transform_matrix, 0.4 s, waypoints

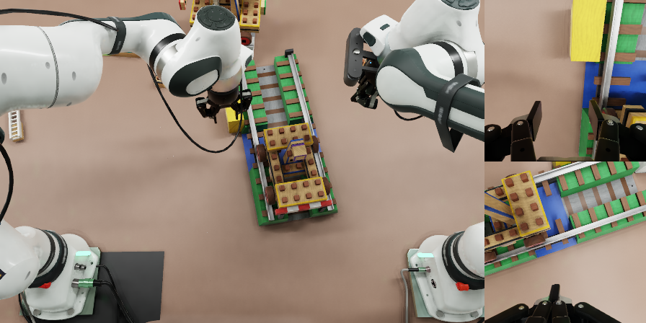R 364 -256 263, 6 15 -99, 99 -14 3, 0. L 357 72 178, -5 0 -100, 19 -98 -1, 55. Camera -93 19 1035, 35 1 -94, 0 -100 -1
right matrix: 0.137 0.989 0.057 0.364 0.978 -0.144 0.152 -0.256 0.159 0.034 -0.987 0.263; gripper: 0.000
left matrix: 0.980 0.194 -0.049 0.357 0.194 -0.981 0.000 0.072 -0.048 -0.009 -0.999 0.178; gripper: 0.055

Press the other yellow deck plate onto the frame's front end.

right matrix: -0.019 0.986 -0.164 0.343 0.999 0.025 0.035 -0.196 0.039 -0.163 -0.986 0.224
left matrix: 0.977 0.199 -0.078 0.361 0.199 -0.980 -0.017 0.182 -0.080 0.001 -0.997 0.182; gripper: 0.056
